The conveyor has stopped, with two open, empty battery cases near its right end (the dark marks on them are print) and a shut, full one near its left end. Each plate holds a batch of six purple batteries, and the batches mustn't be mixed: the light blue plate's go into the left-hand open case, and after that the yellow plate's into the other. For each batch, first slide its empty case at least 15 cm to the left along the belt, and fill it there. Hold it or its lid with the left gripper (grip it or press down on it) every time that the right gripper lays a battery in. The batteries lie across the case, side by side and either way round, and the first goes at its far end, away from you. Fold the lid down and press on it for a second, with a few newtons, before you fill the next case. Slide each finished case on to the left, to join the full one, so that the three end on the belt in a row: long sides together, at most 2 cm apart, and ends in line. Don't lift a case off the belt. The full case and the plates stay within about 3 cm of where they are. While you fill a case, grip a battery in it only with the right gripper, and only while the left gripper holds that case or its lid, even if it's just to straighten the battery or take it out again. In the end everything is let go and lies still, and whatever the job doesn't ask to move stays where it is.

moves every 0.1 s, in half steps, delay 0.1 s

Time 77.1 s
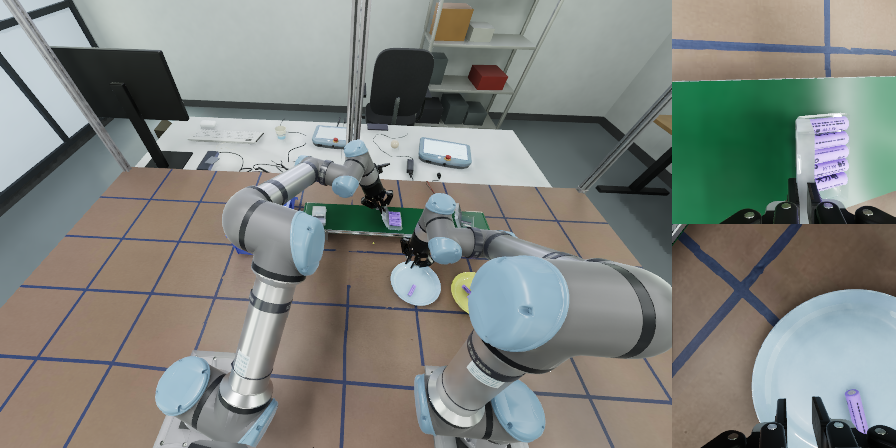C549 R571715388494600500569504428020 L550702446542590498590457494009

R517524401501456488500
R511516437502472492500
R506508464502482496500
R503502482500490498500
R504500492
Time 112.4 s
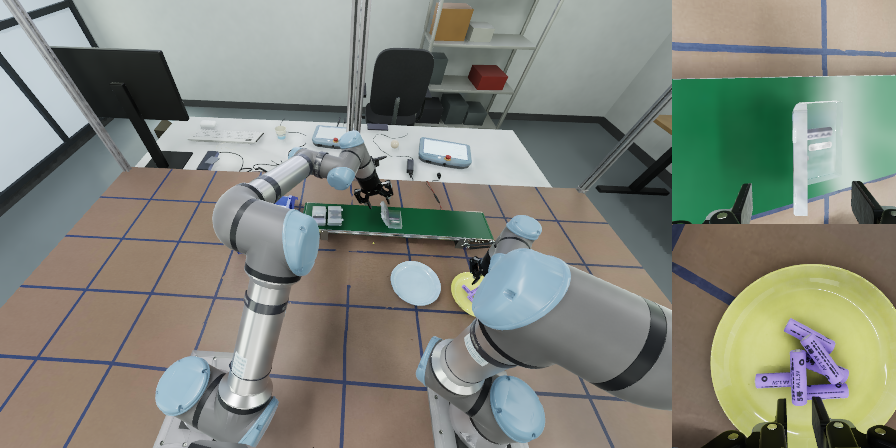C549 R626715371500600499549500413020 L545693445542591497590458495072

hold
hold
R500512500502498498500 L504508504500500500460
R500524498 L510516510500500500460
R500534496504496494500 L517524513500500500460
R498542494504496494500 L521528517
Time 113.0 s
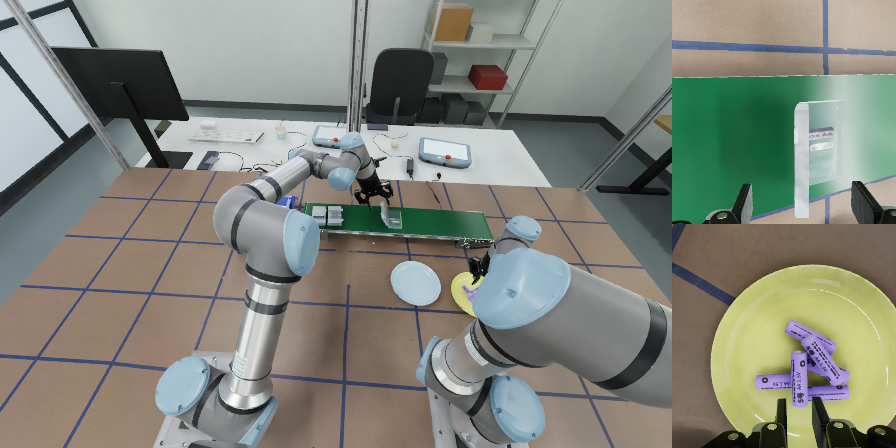C549 R627715371500600500549500413020 L546694445542591497590458495072

R500546494504498494500 L523532515500500500471
R500548496504498494500 L523534513500500500486
R500538498 L516526509
R500534498 L514522505
R502532498 L510518504
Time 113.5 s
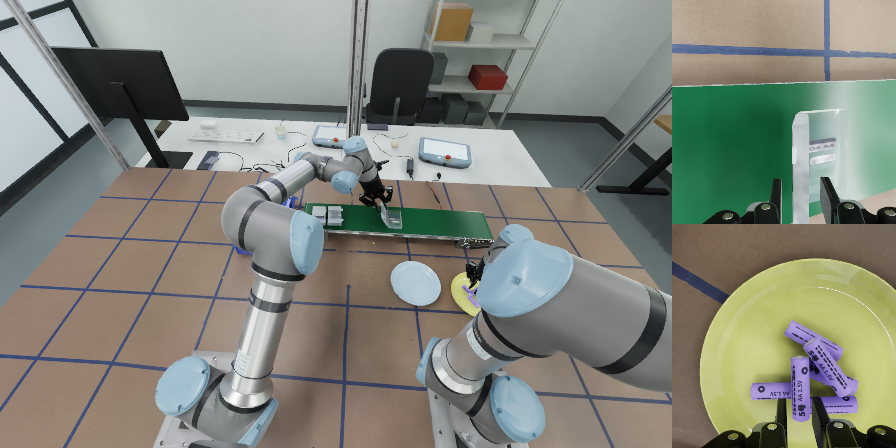C549 R626722370503600502550500414020 L549699447542591497590458495031

R502528498 L508514504
R502526498 L506510504
R502520498 L504506504502500500470
R502516498 L502504502502500500470
R502512498498500500479 L502500502502500500470
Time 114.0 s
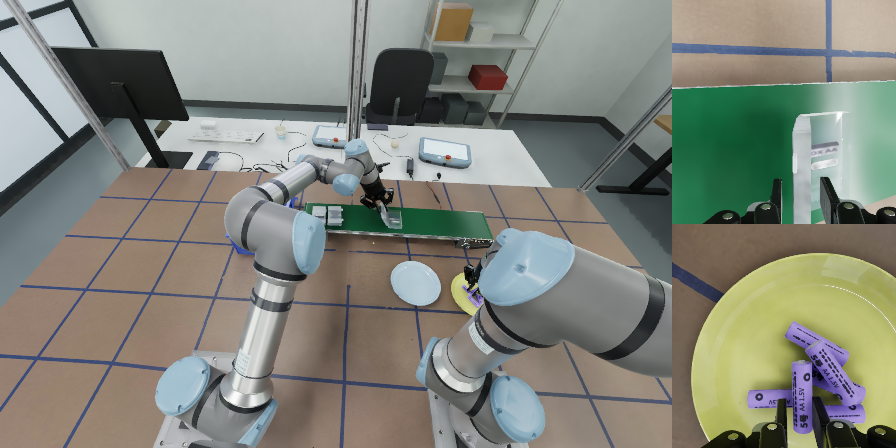C549 R626726370504600503550500414020 L550702447542591497590458495030

R502510498498500500479
R500506498498500500479 L500498500500500500482
L500498500500500500491
R500500500500500500486 L500496500500500500491
R500498500500500500486 L500496500500500500491
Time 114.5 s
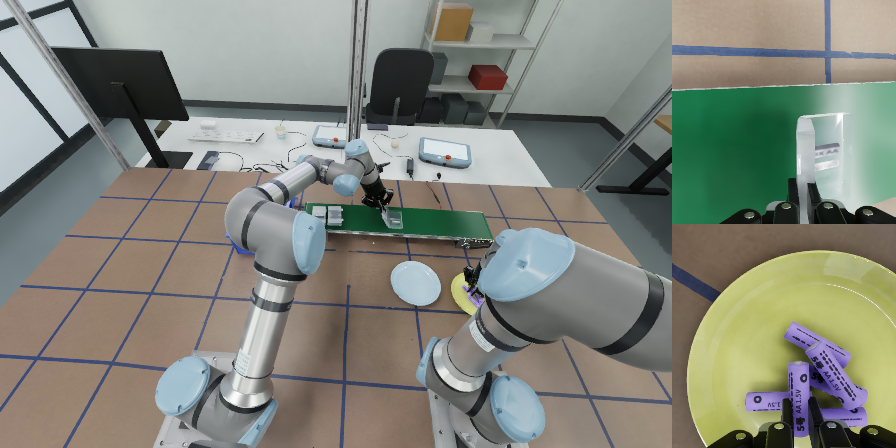C549 R626727370503600502550500414013 L550702447542591497590458495009

R500492498500500500486
R500486498
R500480500
R500478500
R500478500
R500480500
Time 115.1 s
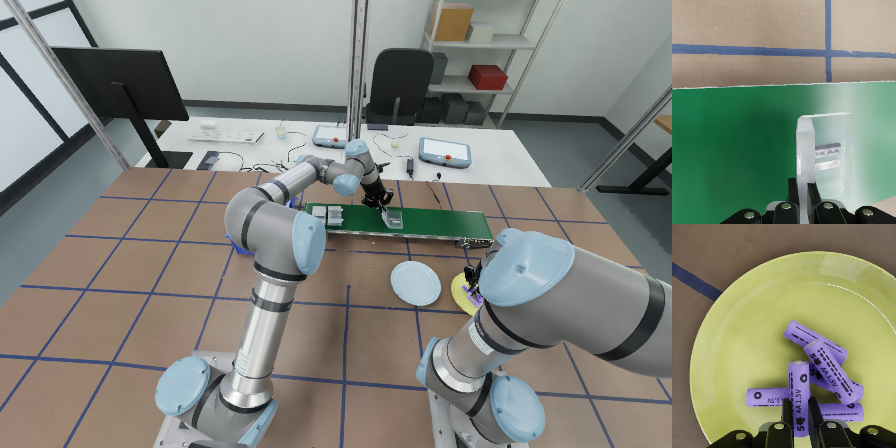C549 R626725370503600502550500414013 L550702447542591497591458495009

R502480500
R502482500
R502484500
R502486500
R500488502
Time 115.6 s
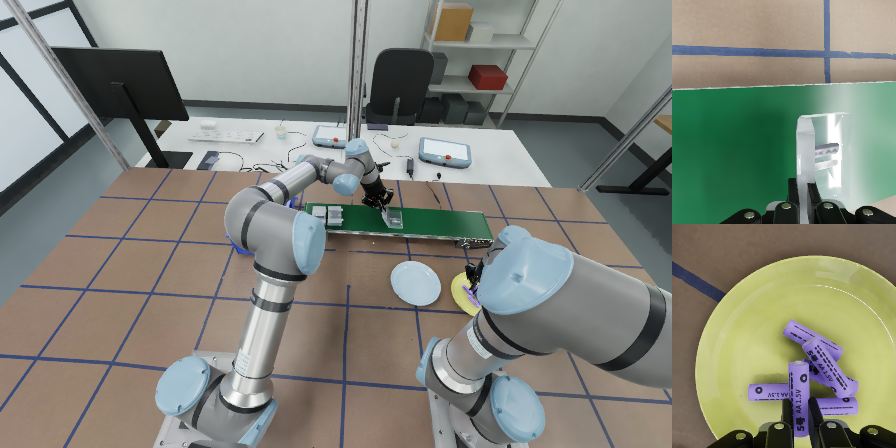C549 R626723370503600502550500414013 L550702447542591497590458495009

R500488502
R500488502
R500490500
R500490500
R500490500
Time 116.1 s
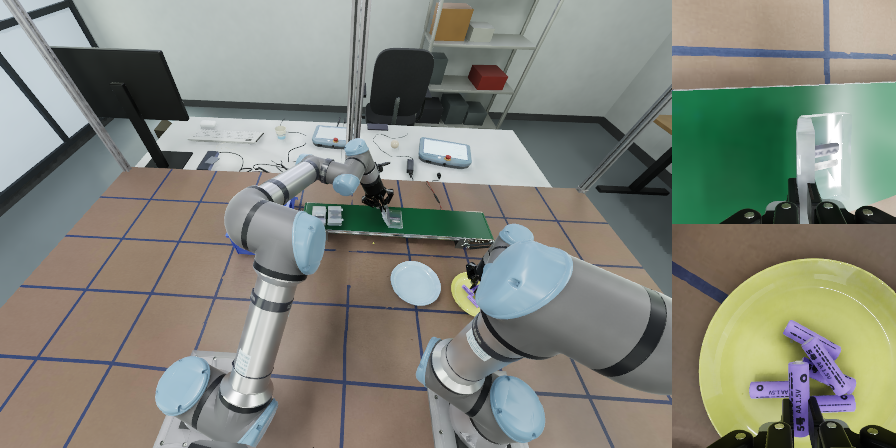C549 R626721370503600502550500414013 L550702448542591497590458494009

R500490500
R500490502
R502490502
R502490502
R500490500
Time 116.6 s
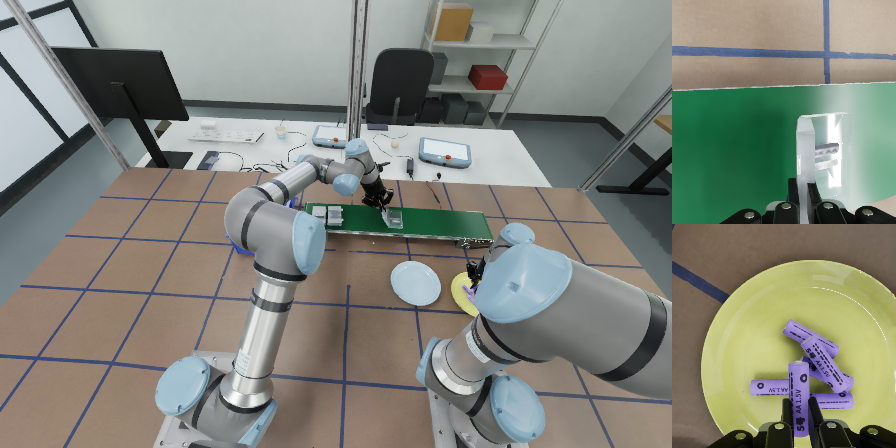C549 R626720370503600502550500414013 L550702448542591497590458494009

R500490500
R500492500
R500494500
R500496500
hold
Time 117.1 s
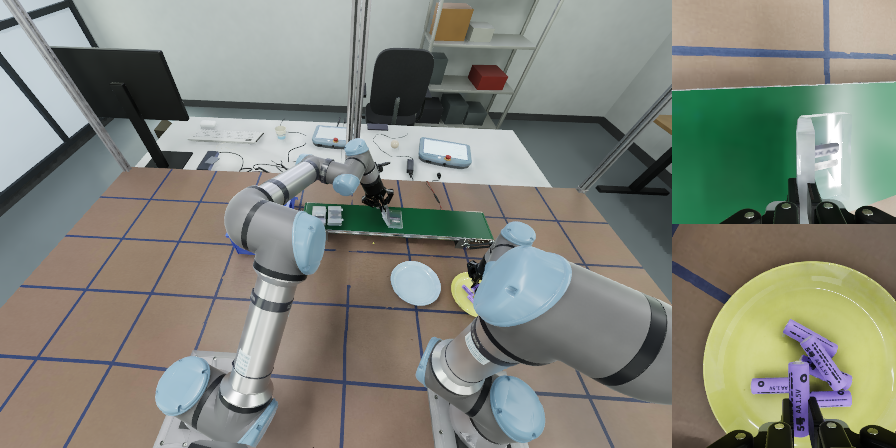C549 R626719370503600502550500414013 L550702448542591497590458494009

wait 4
R500498508
R497492528502504502490
R491484560502510504490
R481476599502516508490
R467468640505524512490
R448460677505530516490
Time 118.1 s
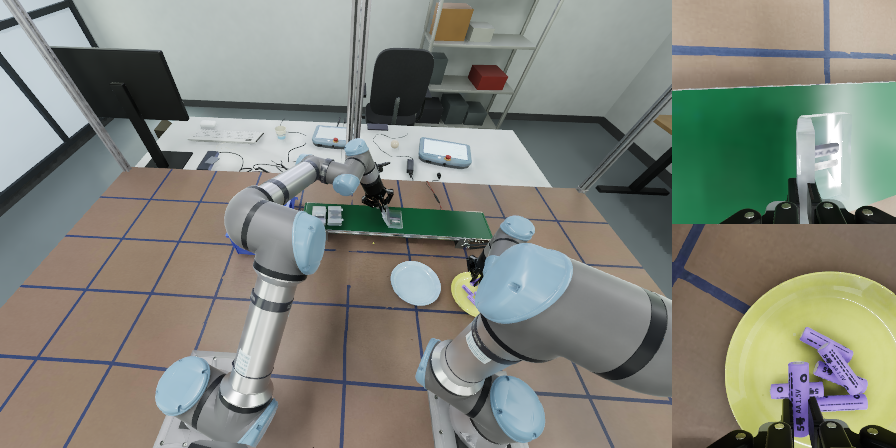C549 R626717374503600503548501413013 L550702447542591497590458495009

R428456706503534518490
R403456729503538522490
R416466680501530518490
R395470687499532518490
R371472692497534520490
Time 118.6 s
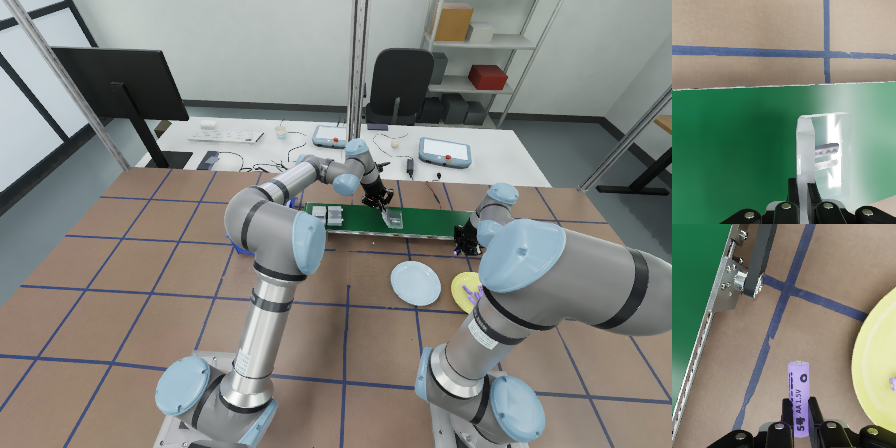C549 R616710405494600505532507405013 L550702447542591497590458495009

R341474706495538522490
R367482662495530518490
R349486659493532518490
R335490650491532518490
R319492647489534519490
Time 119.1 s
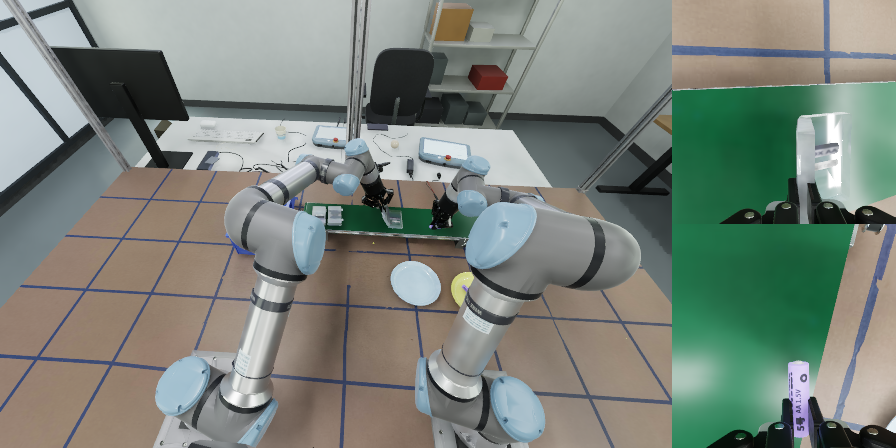C549 R596706432485599505515507401013 L550702447542591497590458495009

R310496637487534517490
R319500619487530515490
R342502594489526513490
R379504566490518510490
R420504540494512506490
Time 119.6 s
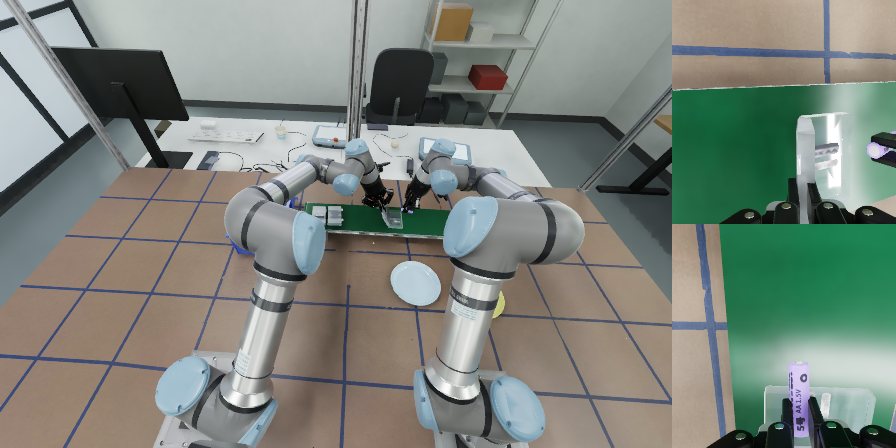C549 R570705452478598502498502400013 L550702447542591497590458495009

R453504522496506504490
R474504511
R488504505
R494504502
R496504500
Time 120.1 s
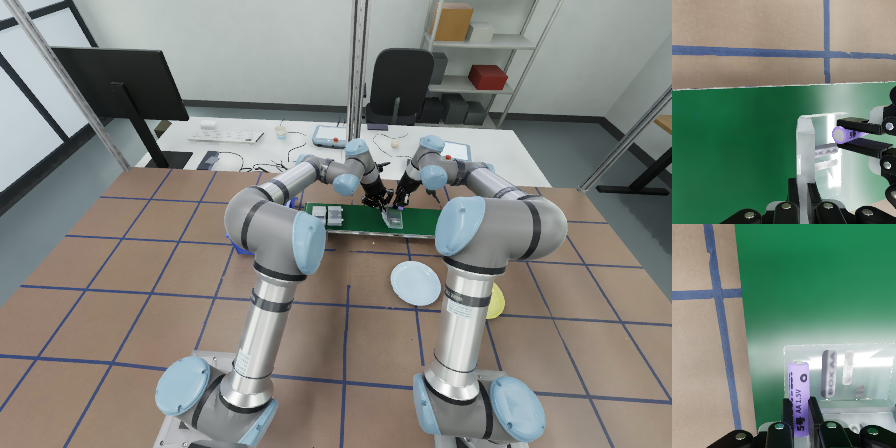C549 R563705456476597501494500400013 L550702447542591497590458495009

R498504500
hold
hold
hold
hold
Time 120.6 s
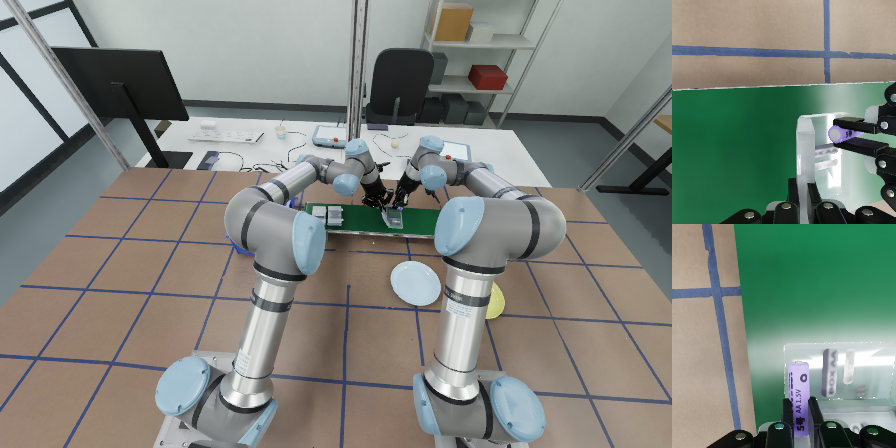C549 R562706456476597501494500400013 L550702447542591497590458495009

hold
R502508500
R502516500
R502522500
R502526498
R502526498
R502524500
R502520500
R502516500
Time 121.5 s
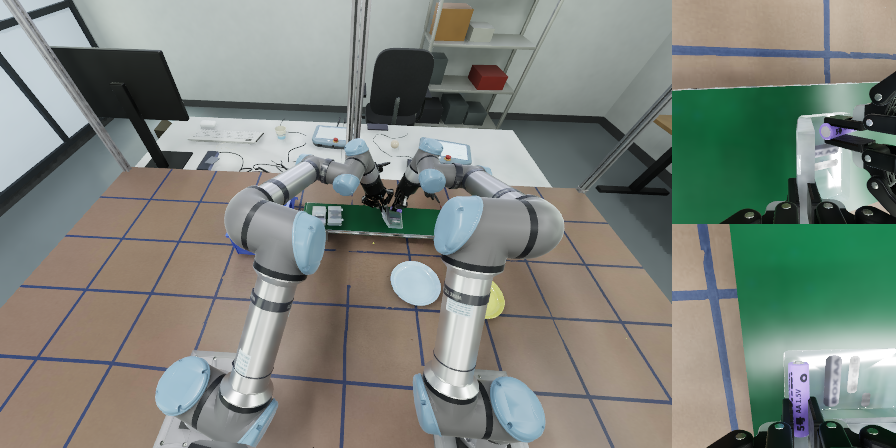C549 R562709456476597501494500400013 L550702447542591497590458495009

R502512500
R502508500500500500514
R502506500500500500508
R502504498500500500508
R502502498500500500508
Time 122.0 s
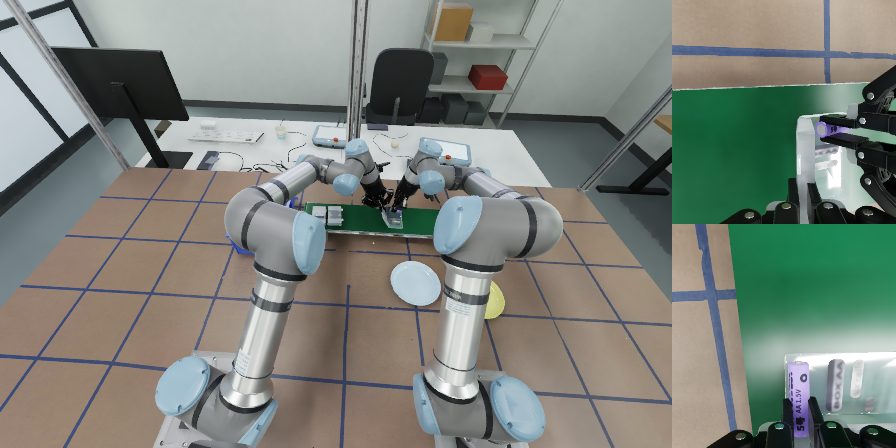C549 R562710456476597501494500400013 L550702447542591497590458495009

R502490500
R500478500
R500466500
R500456502
R500460502
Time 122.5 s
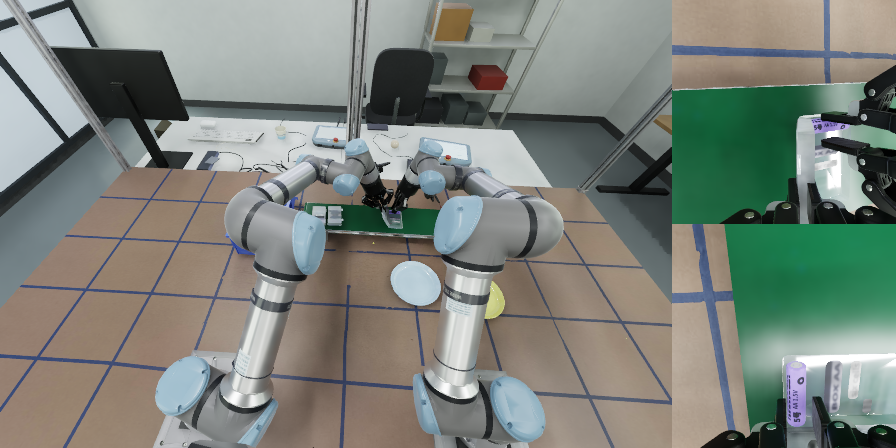C549 R563710455476597501494499400021 L550702447542591497590458495009

R500470502
R500480502
R500486502
R498488502
R498490502
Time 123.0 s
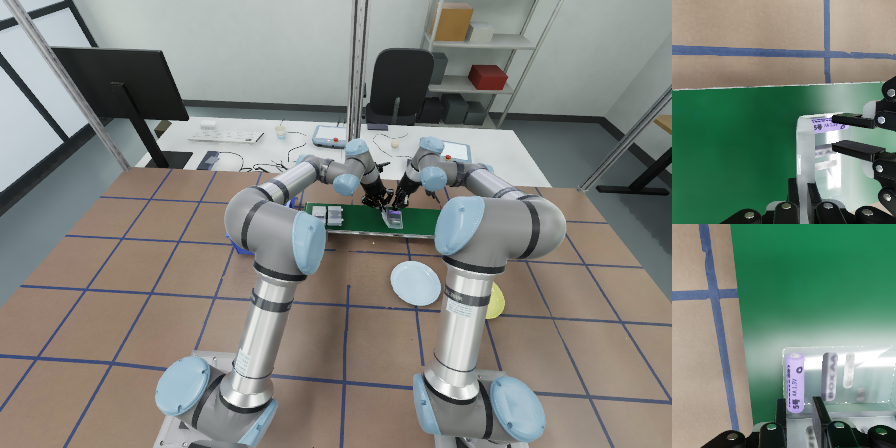C549 R563706455476597501494499400021 L550702447542591497590458495009

R498494502
hold
hold
hold
hold
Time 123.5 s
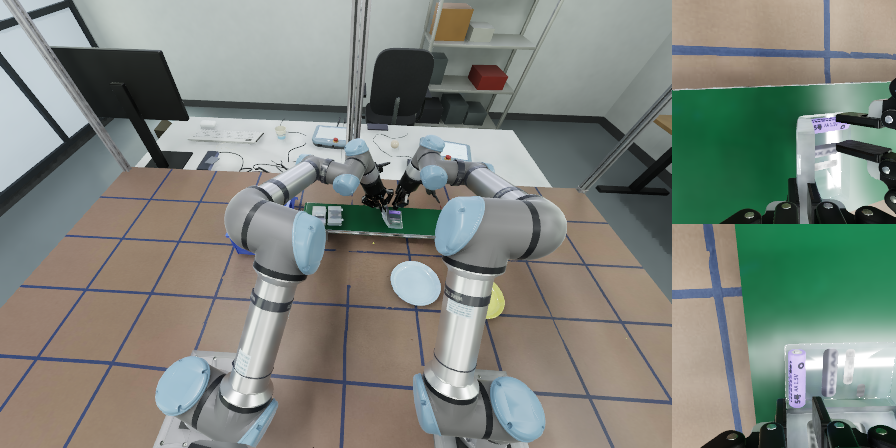C549 R562705456476597501494500400021 L550702447542591497590458495009

hold
R504502498
R516502493502496498500
R533500486502492498500
R555498477504486496500
R579498466506480496500
R598496455508474494500
R615496443510468492500
R631498428510462492500
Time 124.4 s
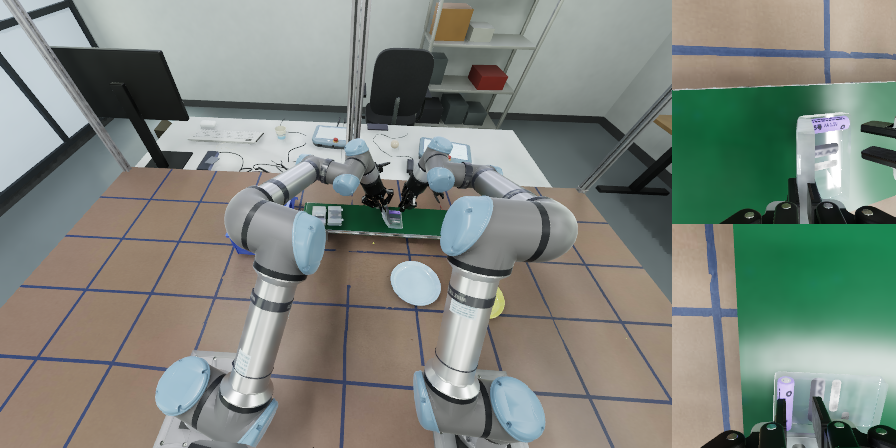C549 R571705452477597502502502400021 L550702447542591497590458495009

R644498415512458489500
R652500401511452487500
R657502389511450487500
R658504374509446486500
R656508363509444486500
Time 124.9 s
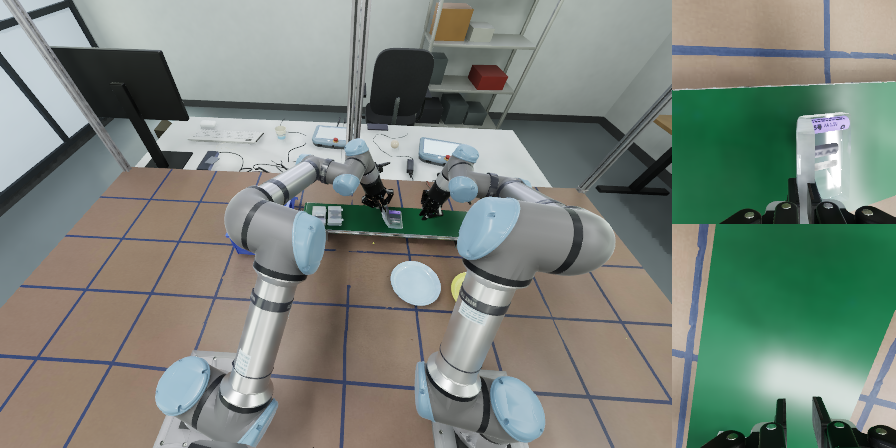C549 R592704439482598503525507403021 L550702447542591497590458495009

R651510351507442486500
R645514343505442486500
R634518336505440486500
R624520330503440486500
R610524329501442488500
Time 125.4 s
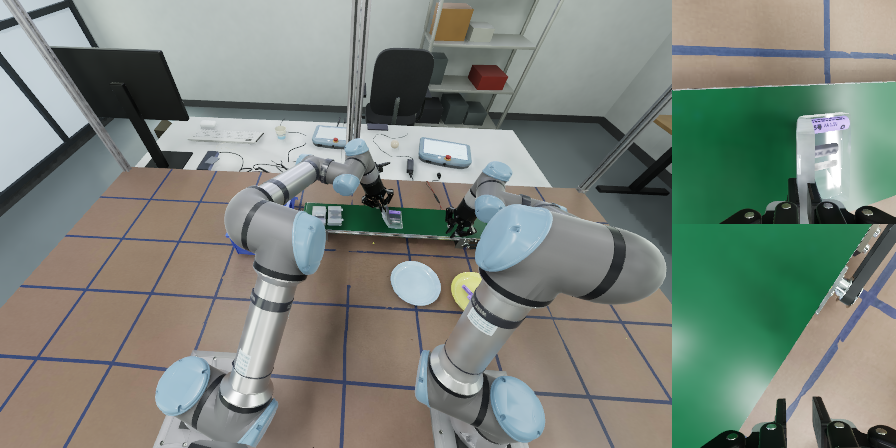C549 R612706420488599503550509414021 L550702447542591497590458495009

R598526329501442488500
R584528332499444488500
R571530339500448490500
R559530347498450490500
R547530358498454492500
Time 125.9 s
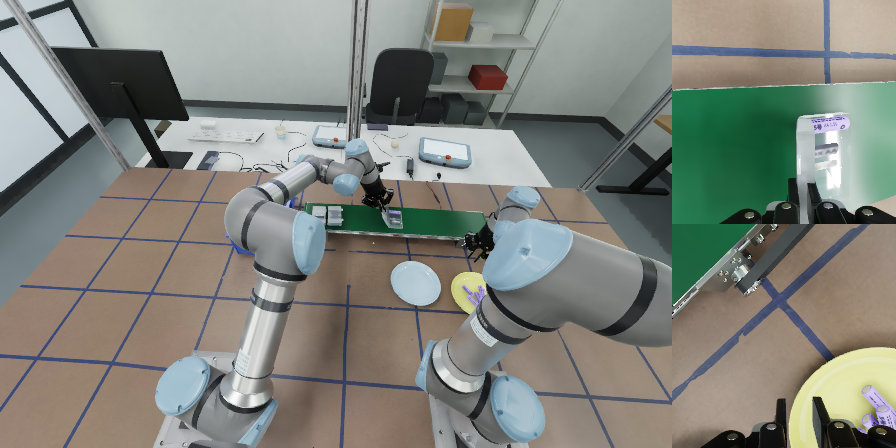C549 R629709393494600501576505435021 L550702447542591497590458495009

R538530370496458492500
R529528387496464494500
R521524403496470494500
R514520423498476496500
R509514443498482498500
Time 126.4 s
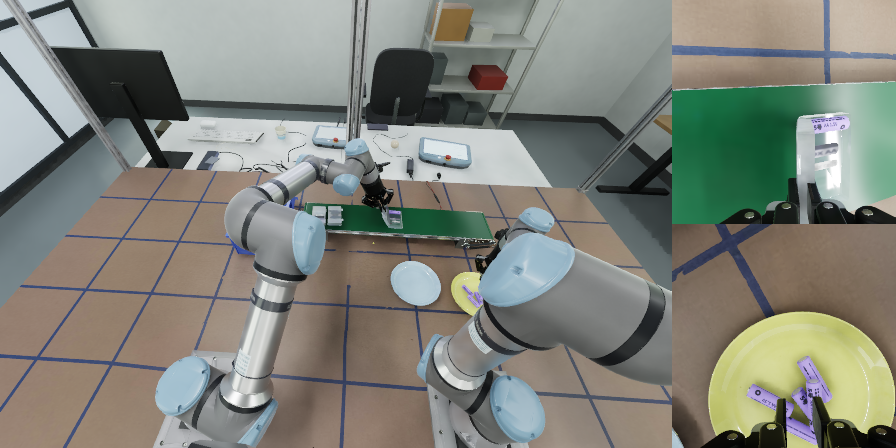C549 R634713374498600498588501452021 L550702447542591497590458495009

R506510464498488498500
R505506478498492500500
R503504488
R502502492
R500502494
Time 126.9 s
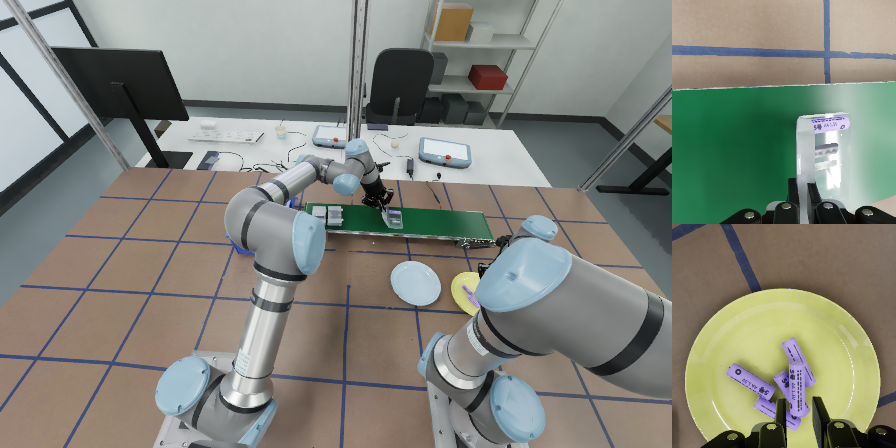C549 R635715369499600498591500458021 L550702447542591497590458495009

R500502496
hold
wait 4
R500512500502500498500
R500524500
R500534500506500498500
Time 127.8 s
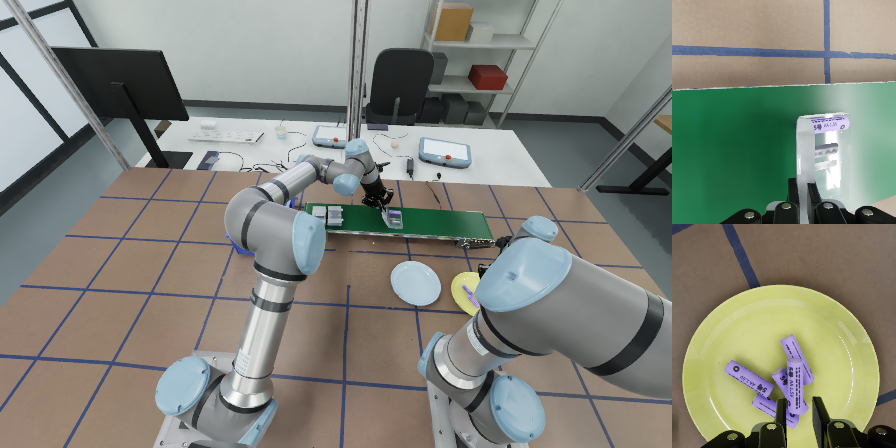C549 R635715368499600497591500458021 L550702447542591497590458495009

R500542500506500498500
R500546500506500498500
R498546502
R498536502
R498532502
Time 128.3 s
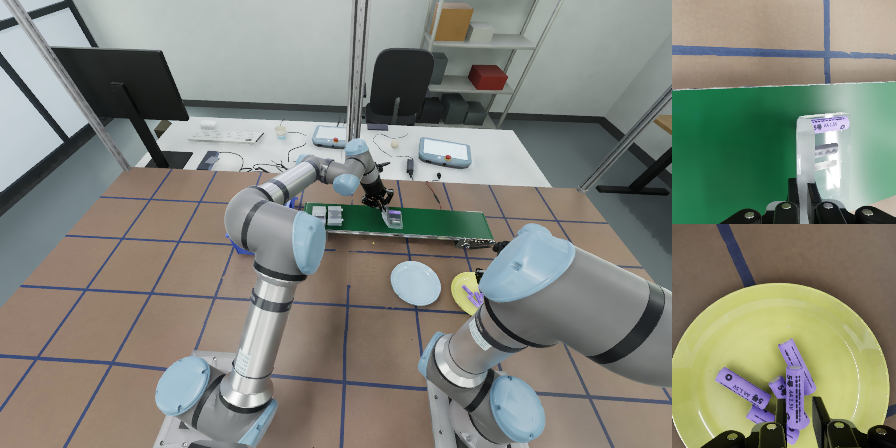C549 R635721368500600499591500458021 L550702447542591497590458495009

R498530502
R498526502
R498524502
R498520502
R498516502
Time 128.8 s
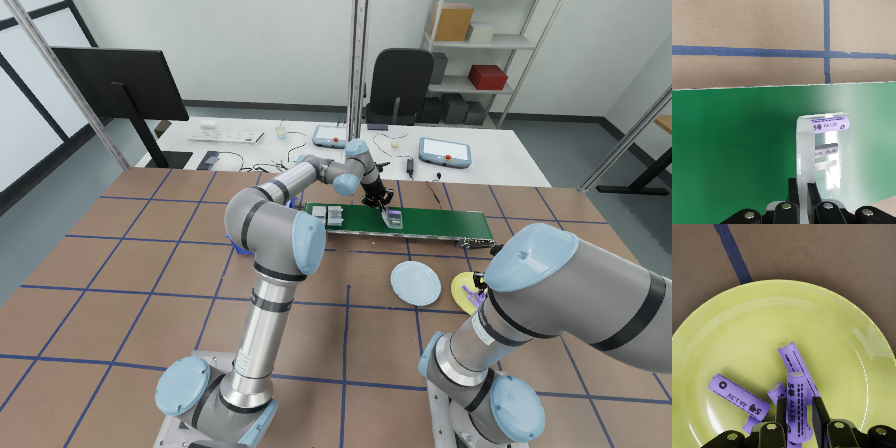C549 R635726368500600500591500458021 L550702447542591497590458495009

R498510504502500500478
R498508504502500500478
R498504504502500500478
R498502502
R498500502500500500486
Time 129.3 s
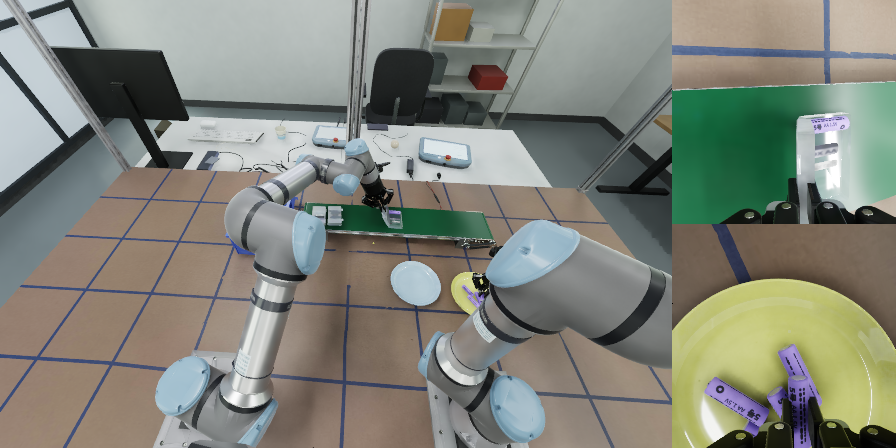C549 R635727368501600500591500458013 L550702447542591497590458495009

R498498502500500502486
R498486502500500502486
R498476502
R498464502
R500456504
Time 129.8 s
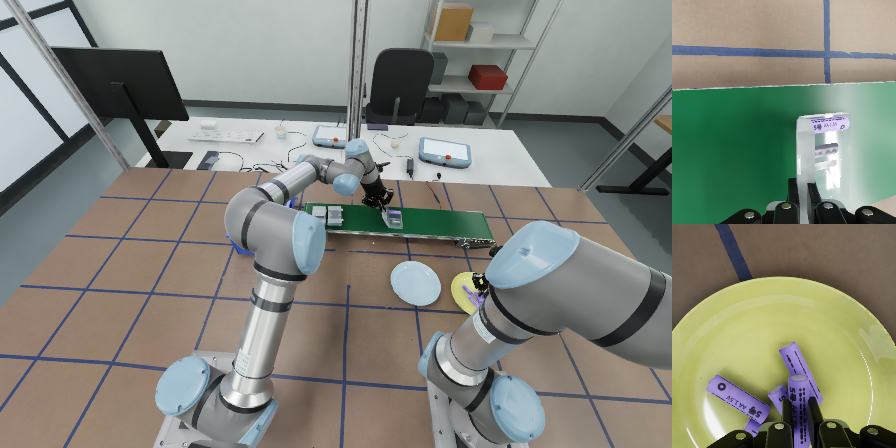C549 R635726368500600500591500458013 L550702447542591497590458495009

R500452504
R502450504
R502462504
R502472504
R500484502
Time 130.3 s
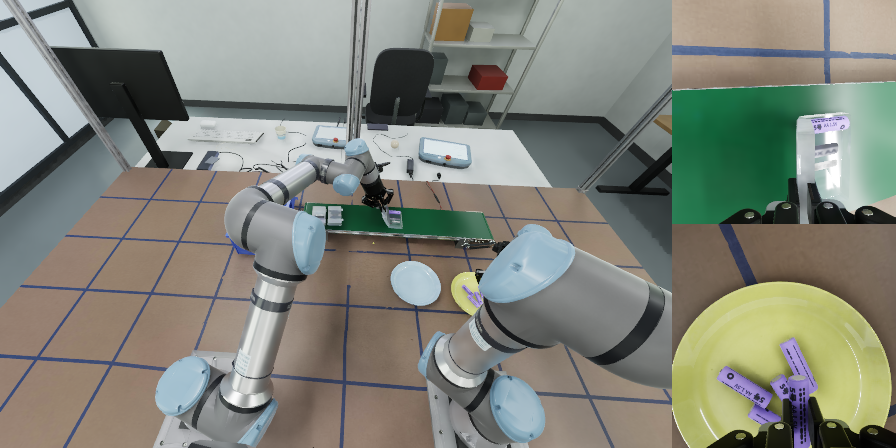C549 R635720368500600500591500458013 L550702447542591497590458495009

R500490502
R500494502
R500496504
R500496504
hold
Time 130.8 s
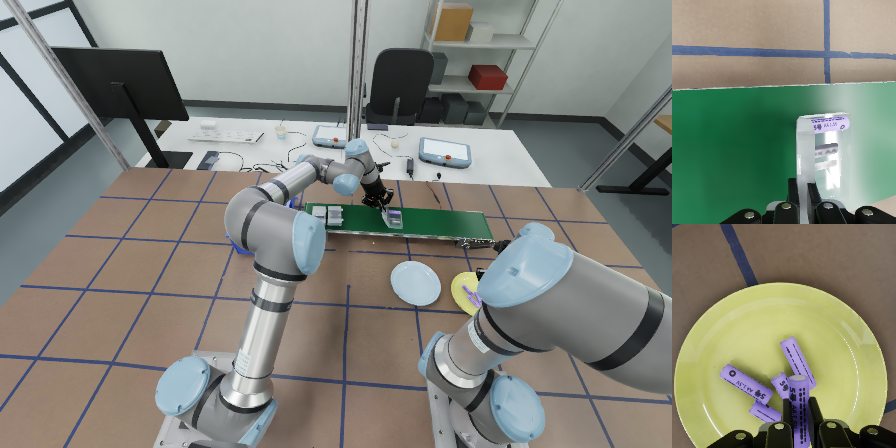C549 R635719368500600500591500458013 L550702447542591497590458495009

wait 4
R500500502
R498498510500504500490
R497494524500508500490
R494490540500514502490
R489486561502520504490
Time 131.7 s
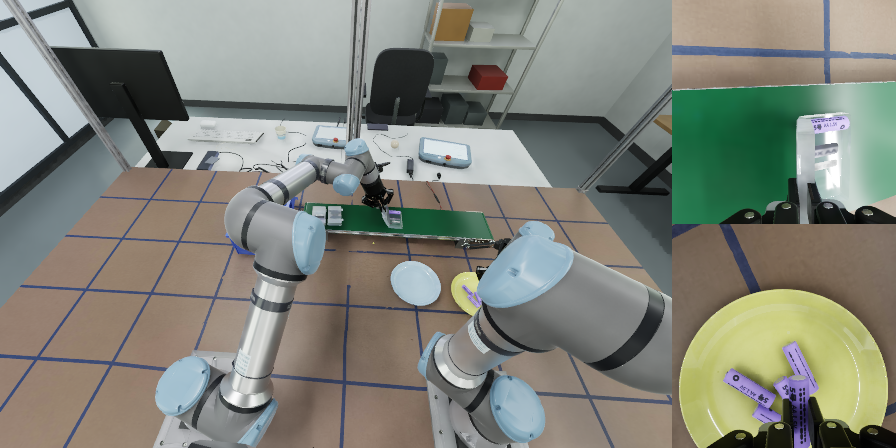C549 R635718370500600501590500457013 L550702447542591497590458495009

R482482579502528506490
R474478595502534508490
R467476612502538508490
R458474624502544510490
R448472637500548510490
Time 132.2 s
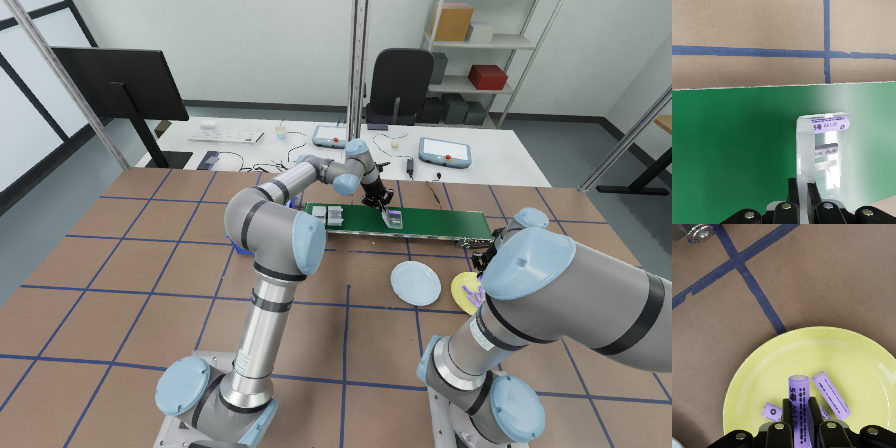C549 R632715382497600502583503444013 L550702447542591497590458495009

R435472645501552512490
R423472654499554514490
R409472658499556514490
R397474659497558516490
R385476660495558516490
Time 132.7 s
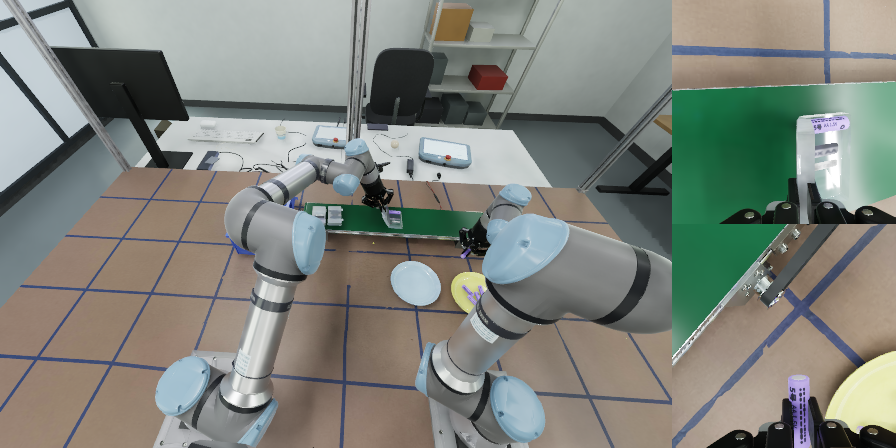C549 R624711402492600504567508426013 L550702447542591497590458495009

R375478656493560516490
R365482650491560516490
R357484643491558514490
R350488633489556515490
R348490621489554515490
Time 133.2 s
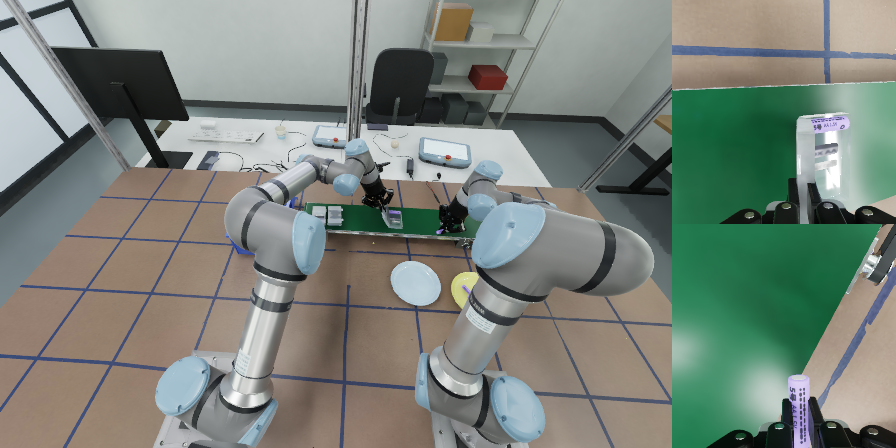C549 R606707425486599504540510409013 L550702447542591497590458495009

R347492611487552513490
R350494599487550513490
R358496587486546511490
R367498572486542511490
R381500560488536509490
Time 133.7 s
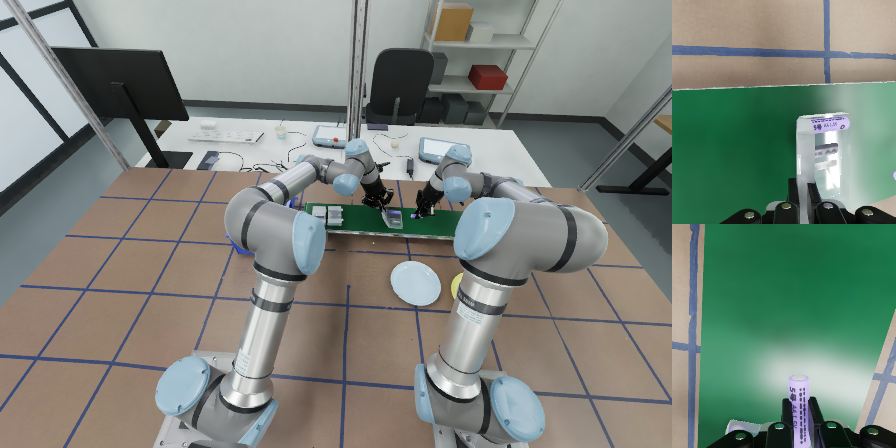C549 R582705444479598503511505401013 L550702447542591497590458495009

R398502549490530506490
R418502536492524506490
R439502525494516504490
R461502516496510502490
R478502509496506502490
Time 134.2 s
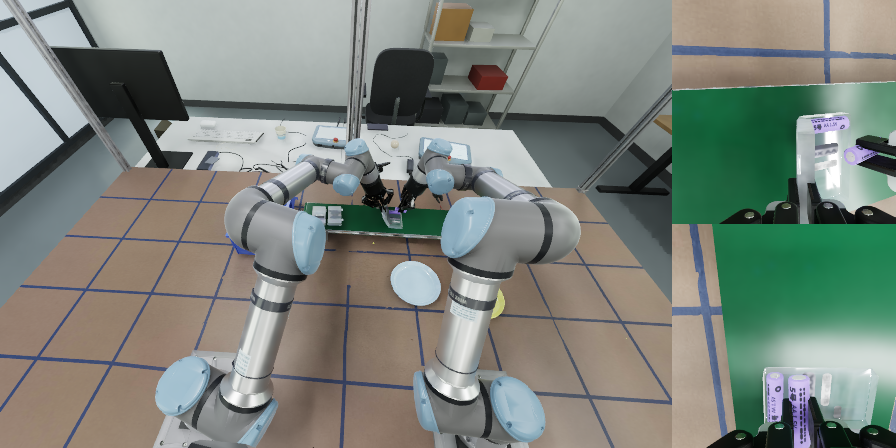C549 R568705451476597502497501400013 L550702447542591497590458495009

R488504505
R496504502
R498504500
hold
hold
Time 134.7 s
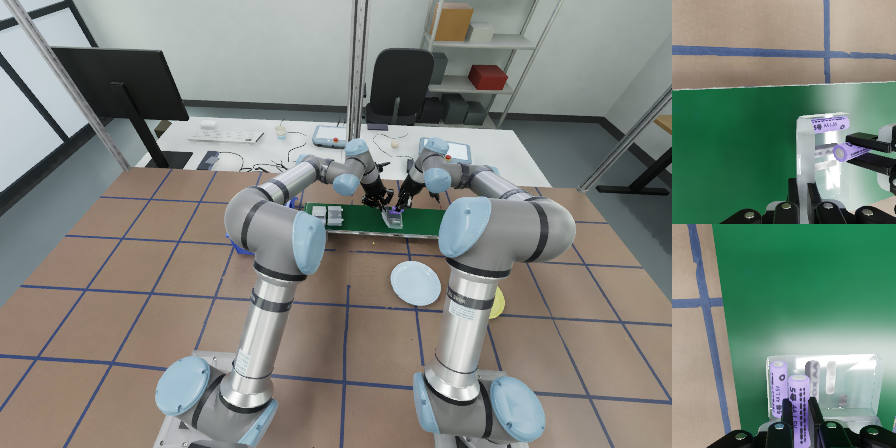C549 R565705452475597501494500400013 L550702447542591497590458495009

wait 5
R498508500
R496514500
R494520500
R494524500
R496526500
R498522500
R498520500
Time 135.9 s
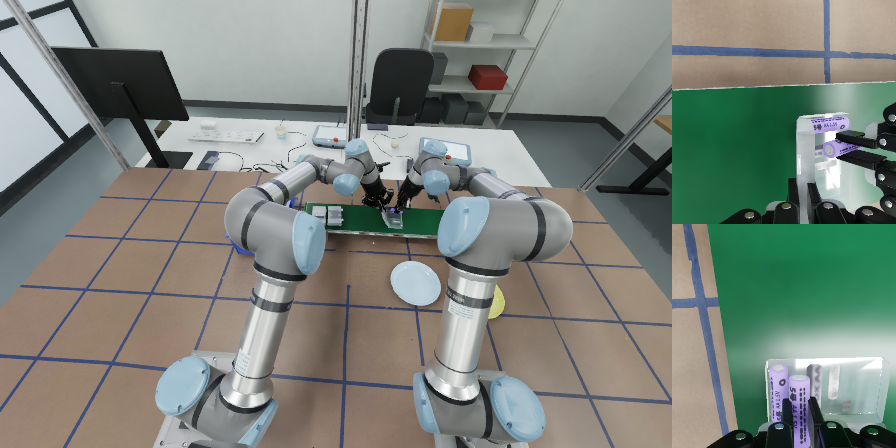C549 R564708452475597501494499400013 L550702447542591497590458495009

R498516500
R498512498
R498508498500502500514
R500504498500502500507
R500502500500502500507
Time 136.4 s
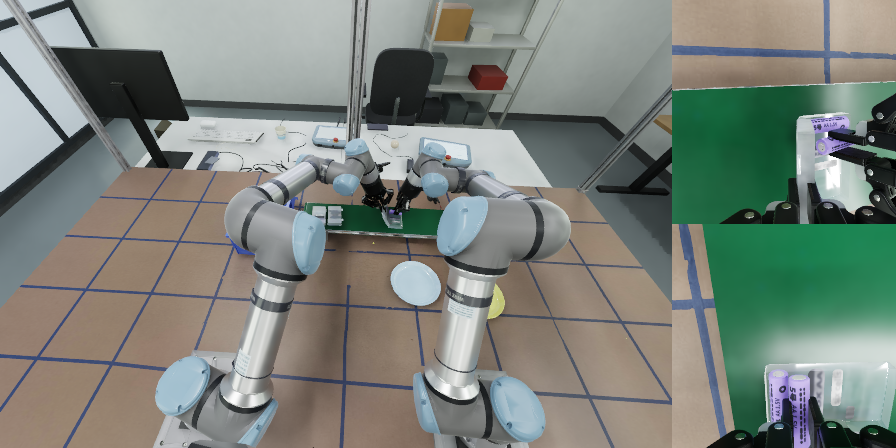C549 R564710452475597501494499400014 L550702447542591497590458495009

R500500500500500500507
R500488500
R500478500
R500468500
R500458502
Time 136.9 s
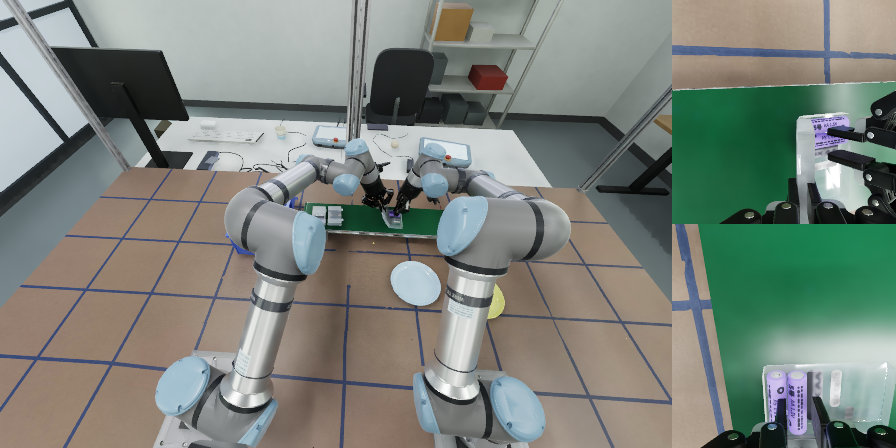C549 R564710452475597501494499400020 L550702447542591497590458495009

R500464502
R500472502
R500482502
R500488500
R500490500
